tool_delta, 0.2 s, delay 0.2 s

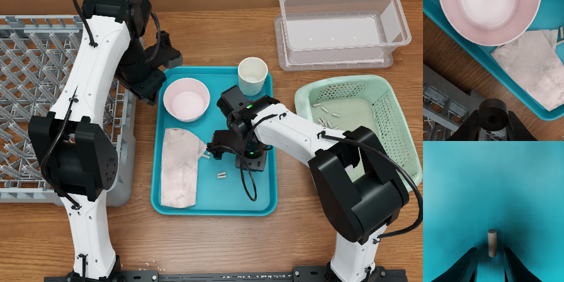R 84 852 282, 4 100 0, 17 0 98, 20. L -147 710 380, 11 99 -13, 71 -17 -68, 21. Camera 868, -1 93 36, 100 1 0

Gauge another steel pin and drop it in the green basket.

R501500500500501500498 L500500500500500500479
